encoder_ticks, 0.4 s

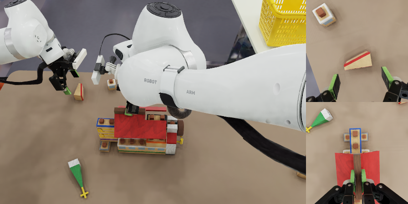R joints 20 11 23 -107 8 128 -51, 457 58 179, 0 27 -96, 100 1 1, 15. L joints 0 27 -5 -97 -15 123 101, 659 308 56, -3 -25 -97, -99 10 1, 84. Camera 12 -32 778, 62 3 -78, 4 -100 0
2279,2172,2307,826,2140,3510,1465,15,2052,2352,1991,942,1878,3446,3200,84

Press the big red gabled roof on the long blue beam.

2278,2169,2308,814,2150,3521,1470,0,2052,2352,1991,942,1878,3446,3200,84
